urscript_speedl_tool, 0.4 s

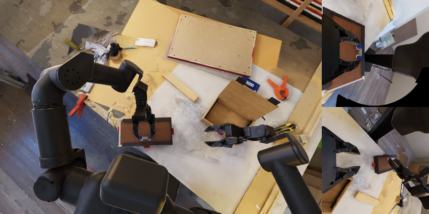R 225 808 106, -62 78 3, 5 0 100, 47. L -70 862 109, 3 67 -74, -100 1 -4, 59. Camera 957, 1 96 29, 100 -1 0

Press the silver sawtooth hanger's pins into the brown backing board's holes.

speedl(in_tool([0.000, 0.000, 0.000, 0.00, 0.00, 0.00]), a=5) # right
rq_move(145) # right
speedl(in_tool([-0.013, 0.000, 0.012, 0.00, 0.00, 0.00]), a=5) # left
rq_move(212) # left
